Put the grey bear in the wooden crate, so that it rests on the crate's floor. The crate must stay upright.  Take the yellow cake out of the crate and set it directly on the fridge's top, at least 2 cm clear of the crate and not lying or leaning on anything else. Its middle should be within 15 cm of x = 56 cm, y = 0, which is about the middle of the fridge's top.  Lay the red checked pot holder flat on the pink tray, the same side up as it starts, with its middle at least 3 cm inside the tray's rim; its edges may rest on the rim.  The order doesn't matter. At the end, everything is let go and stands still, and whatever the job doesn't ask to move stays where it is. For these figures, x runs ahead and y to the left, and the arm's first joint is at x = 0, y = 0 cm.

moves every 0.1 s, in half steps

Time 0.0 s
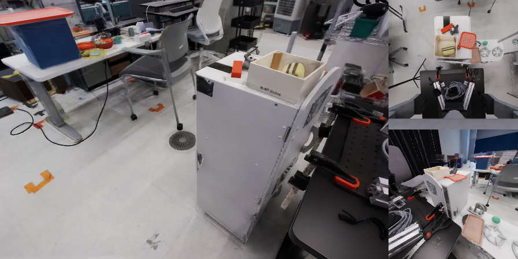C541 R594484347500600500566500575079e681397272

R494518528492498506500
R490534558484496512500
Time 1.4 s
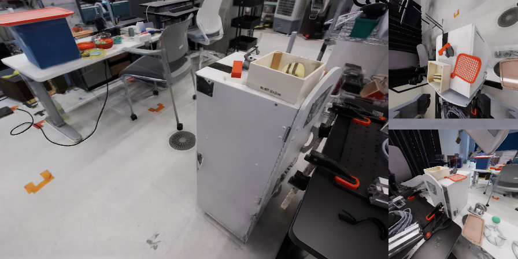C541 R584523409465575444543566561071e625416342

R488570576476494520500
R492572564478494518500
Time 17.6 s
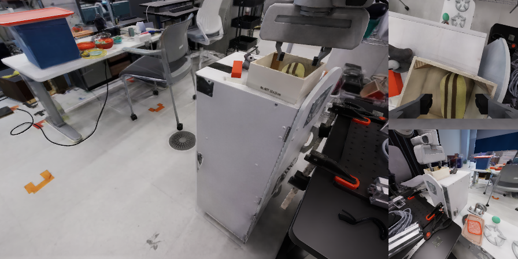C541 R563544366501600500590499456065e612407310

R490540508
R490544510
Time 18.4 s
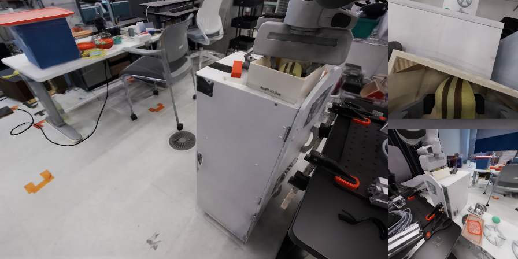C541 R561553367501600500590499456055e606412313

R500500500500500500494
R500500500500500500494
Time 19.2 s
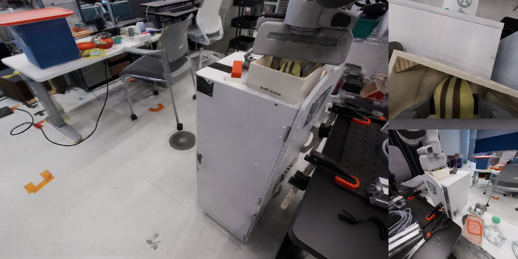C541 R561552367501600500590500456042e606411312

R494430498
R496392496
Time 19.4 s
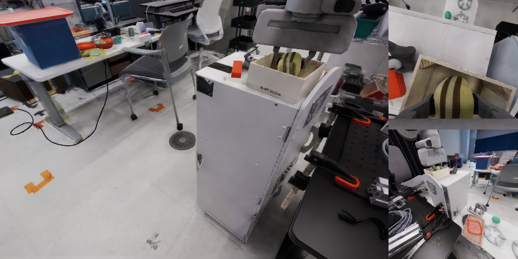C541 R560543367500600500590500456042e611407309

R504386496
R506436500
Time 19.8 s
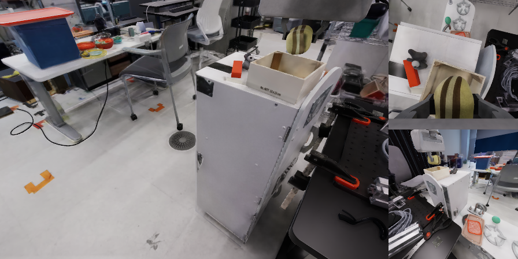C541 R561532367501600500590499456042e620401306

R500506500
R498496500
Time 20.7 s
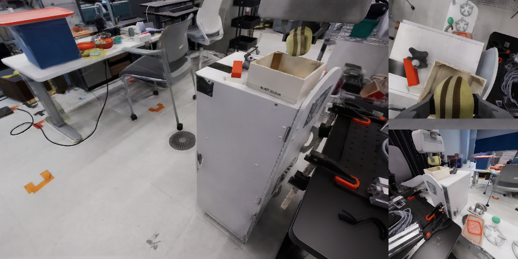C541 R562532369501600500593499464042e619401307

R528500540500462502500
R526500536500462502500
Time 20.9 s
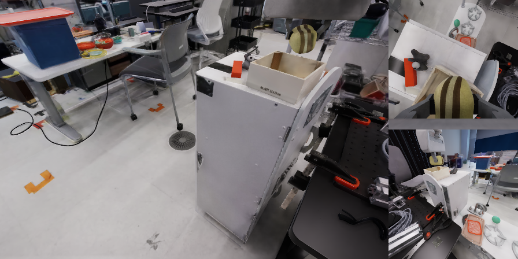C541 R565532373500600500598500478042e620401309

R522500532500462500500
R522500532500462500500
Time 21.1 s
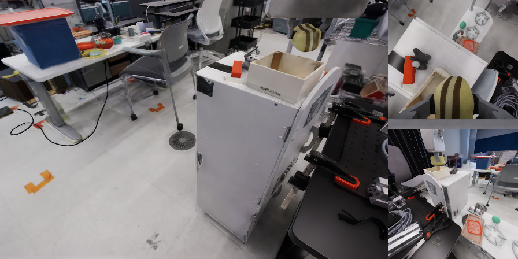C541 R568532376500600500600500493042e621401311

R522500536500462500500
R524502536500462500500
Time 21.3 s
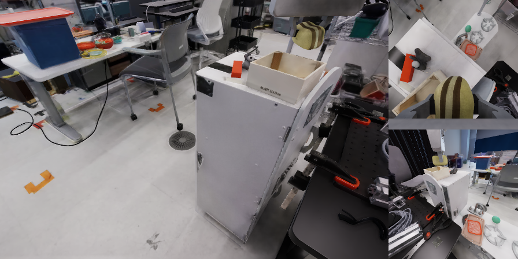C541 R570532380500600500600500507042e622401313

R524502536500462500500
R522504536500462500500
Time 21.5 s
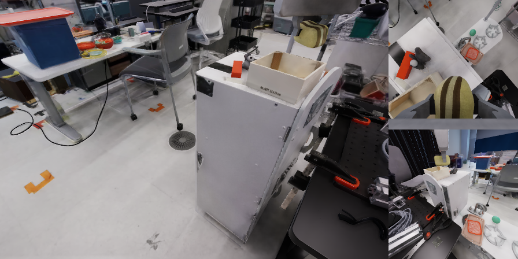C541 R573532383500600500598500522042e622402314

R520504534500462500500
R520506532500462498500
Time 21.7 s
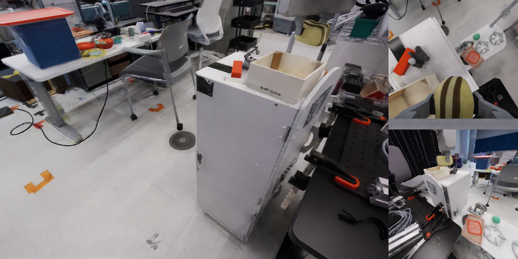C541 R575532387500600500593500536042e623402316

R516514526500462498500
R512522520500462500500
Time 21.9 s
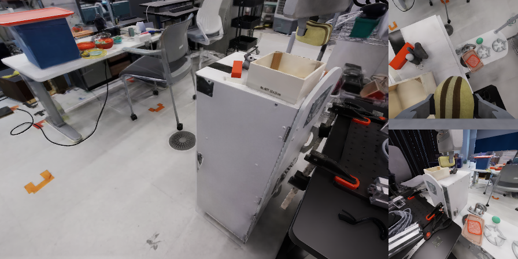C541 R577534389501600500587500549042e622403318

R504534512500462500500
R500540506500462500500
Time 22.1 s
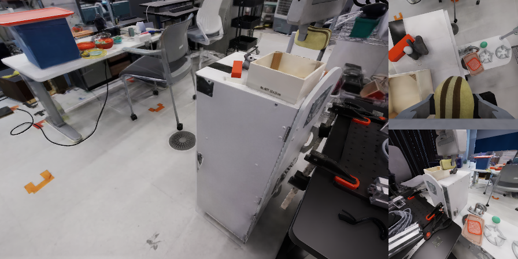C541 R578537390501600500579499561042e621405320

R498548504500468500500
R498548502500476502500
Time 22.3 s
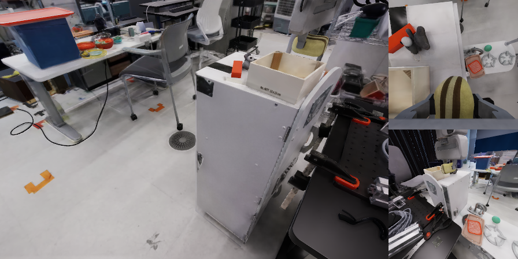C541 R578541390501600500573499568042e619406322

R500532504500486502500
R498522504
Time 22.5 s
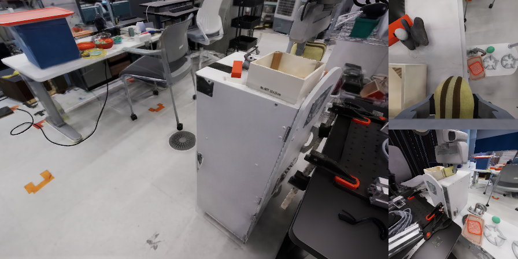C541 R578545390500600500569500573042e617409325

R496520502
R498528500
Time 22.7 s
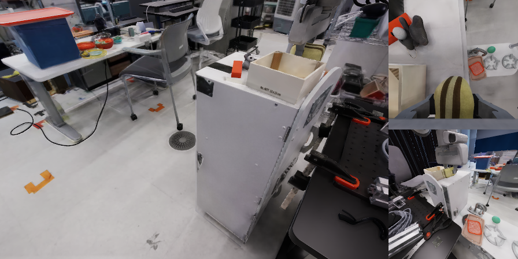C541 R578547390500600500569500573042e617410326

R498526502
R498514504
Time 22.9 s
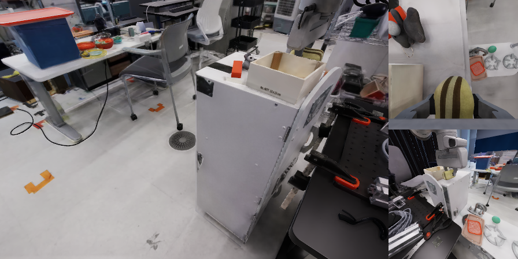C541 R578549390500600500569500573042e615411326

R498512504
R498516502
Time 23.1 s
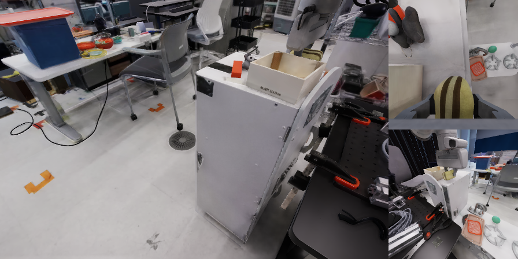C541 R578551390500600500569500573042e615412327

R498518502
R498516502
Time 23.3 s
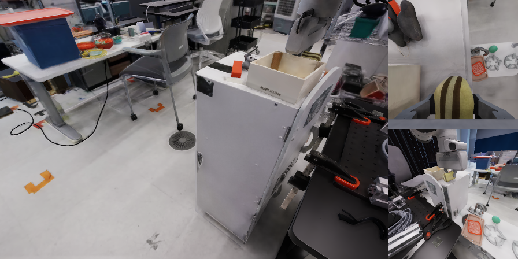C541 R578552390500600500569500573042e614413328

R498508502500500500528
R498504502500500500528
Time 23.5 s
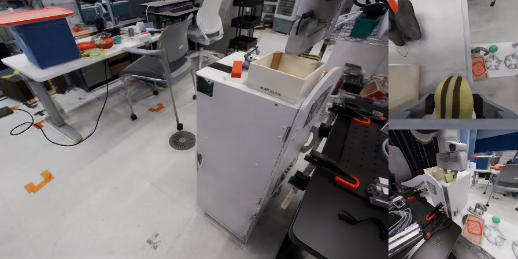C541 R578553390500600500569500573061e614413328

R498502502500500500517
hold
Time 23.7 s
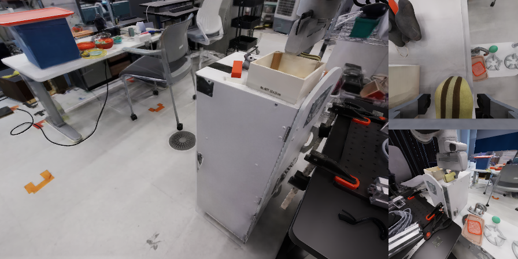C541 R578553390500600500569500573070e614413328

hold
hold
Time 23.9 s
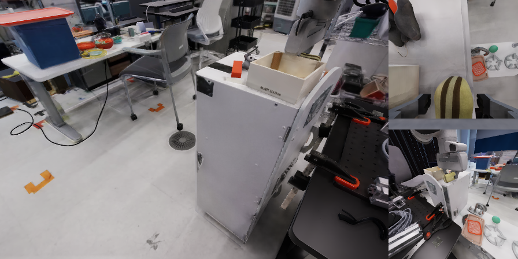C541 R578553390500600500569500573070e614413328

hold
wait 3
R500460500
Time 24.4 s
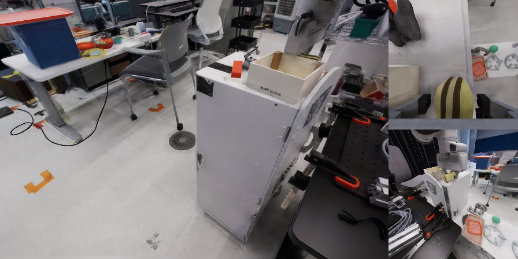C541 R577552390500600500569500573070e614412327

R500422500
R484396500494488496500
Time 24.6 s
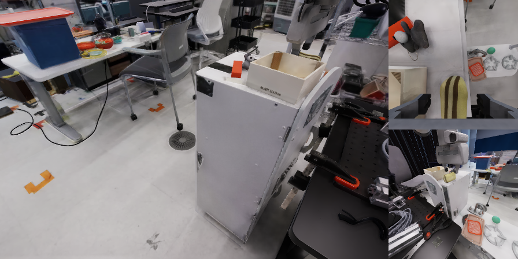C541 R576543391500600499567501574070e617408324

R472402502488476490500
R432450514486476488505
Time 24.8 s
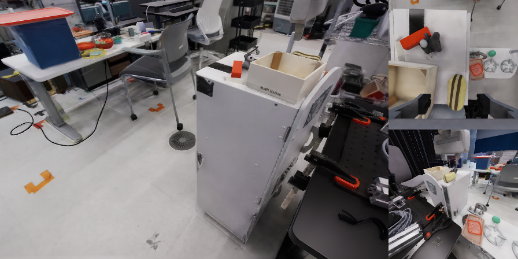C541 R572534391504600495560502580070e620406321

R400484522488478490505
R394506522490480492506
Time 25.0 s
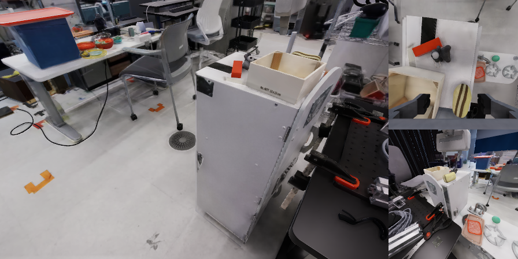C541 R561533393507599491553504585072e615409323

R404502522490482492500
R426488520490484494505
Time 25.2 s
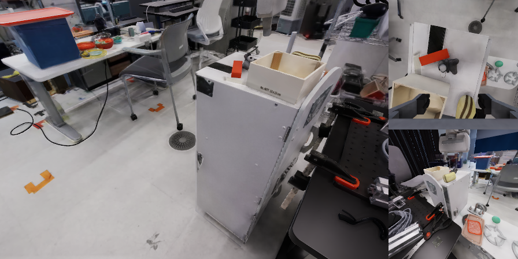C541 R551533394510599488548506588074e610415325

R432490518492486494500
R446500516494488494500
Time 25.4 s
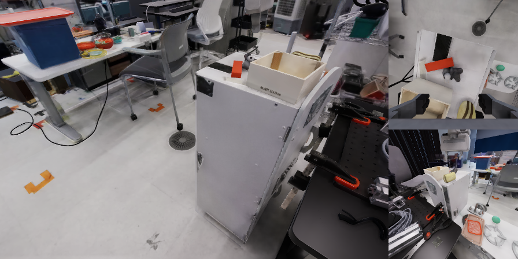C541 R544532396513598486543508590075e606419327

R454500514494490496500
R478498510
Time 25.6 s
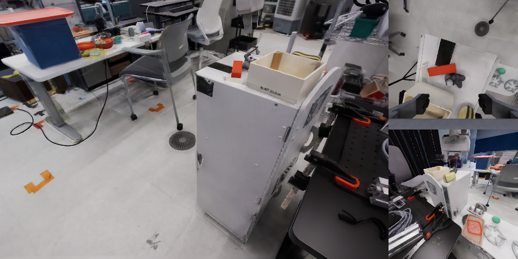C541 R540532397514598484540509591075e604422329

R498498506
R506500502
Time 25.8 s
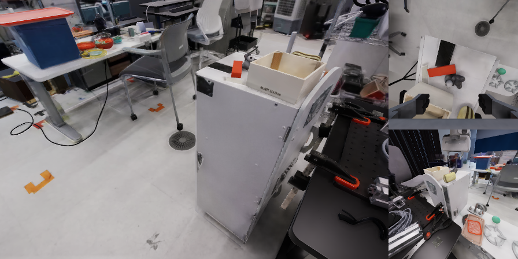C541 R540532397514598484540509591075e604423329

hold
hold
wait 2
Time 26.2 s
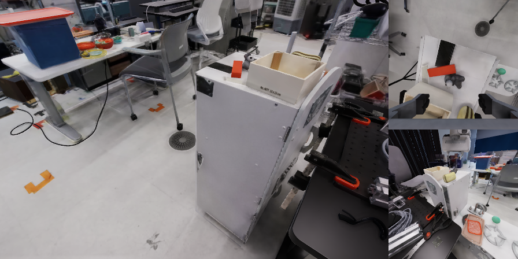C541 R540532397514598484540509591075e604422329

hold
hold
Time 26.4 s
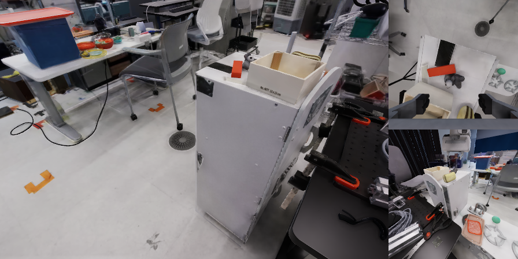C541 R540532397514598484540509591075e604422329

hold
R506528494502498500500
R512558490502494500500
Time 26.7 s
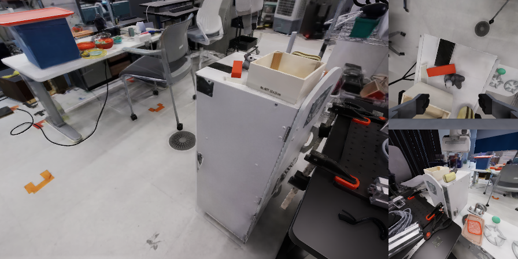C541 R540533397514598484540509591075e604422329

R510558490500494500500
R506554494
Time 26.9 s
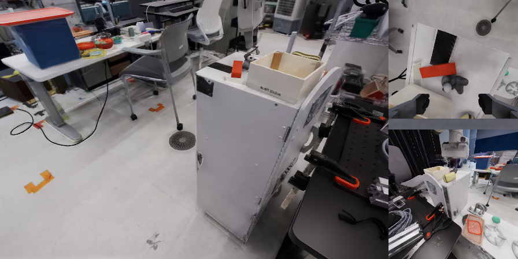C541 R542541395515598485538508592075e602425330

R504550494
R506544494
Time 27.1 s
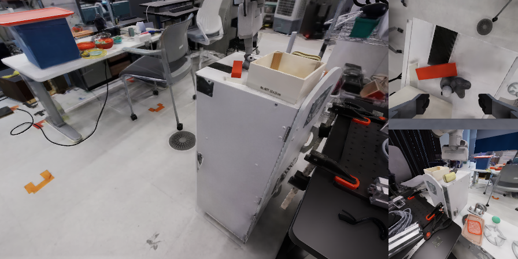C541 R543547395515598485538509592075e601427331

R504542496
R502534496
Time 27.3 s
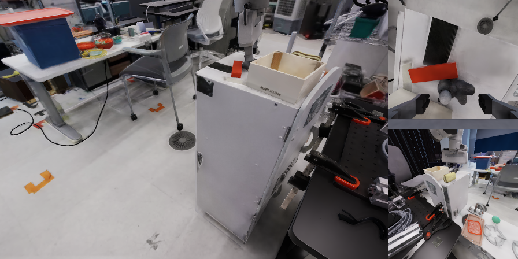C541 R543550394515598485538508592075e600429332

R504538496
R504538496
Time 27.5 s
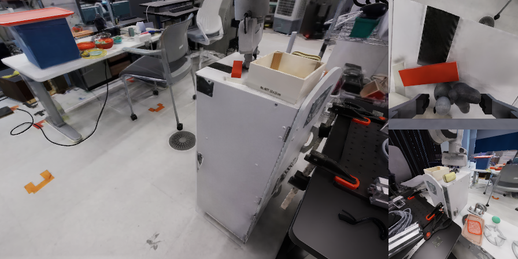C541 R544555393515598485538508592075e599430332

R500514498500500500495
R498500500500500500495
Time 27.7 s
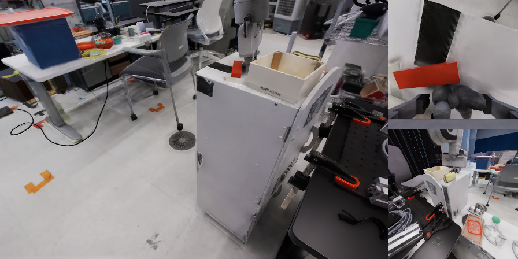C541 R544556393515598485537508592070e599431332

R500498502500500500494
R500500502500500500494
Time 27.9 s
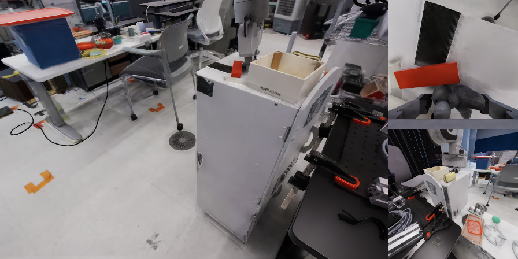C541 R544556393515598485537508592064e599431332

R500500500500500500494
R500500500500500500494
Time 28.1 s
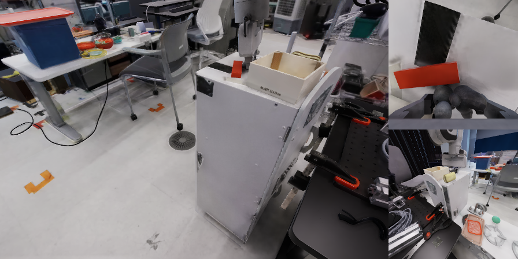C541 R544556393515598485537508592057e599431332

R500500500500500500494
R500500500500500500494
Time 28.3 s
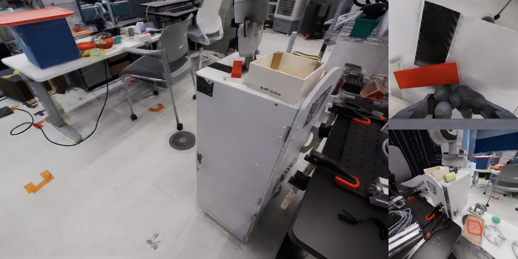C541 R544556393515598485538508592048e599431332

R500500500500500500494
R500500500500500500494
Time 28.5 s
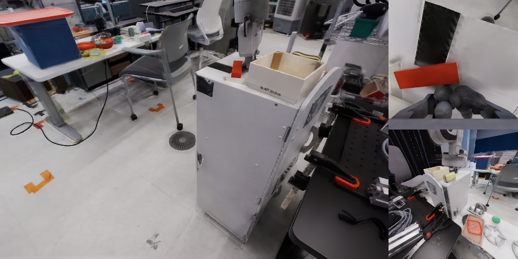C541 R544556393515598485538508592047e599431332

R500500500500500500494
R500500500500500500495
